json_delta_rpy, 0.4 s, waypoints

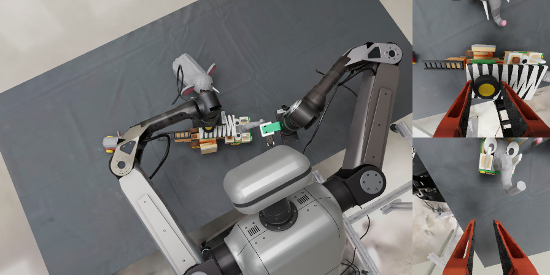R 243 -209 230, 9 0 -100, 95 -30 8, 31. L 382 3 213, 1 -1 -100, -40 -91 1, 44. Camera 151 139 1281, 18 -10 -98, -49 -87 0

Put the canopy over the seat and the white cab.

{"right": {"position": {"x": 3.3, "y": 1.7, "z": 10.4}, "rotation": {"roll": 0.4, "pitch": -2.8, "yaw": 1.3}, "grip": 0.30}, "left": {"position": {"x": 0.6, "y": 0.5, "z": -1.2}, "rotation": {"roll": 0.0, "pitch": -0.1, "yaw": 0.0}, "grip": 0.59}}
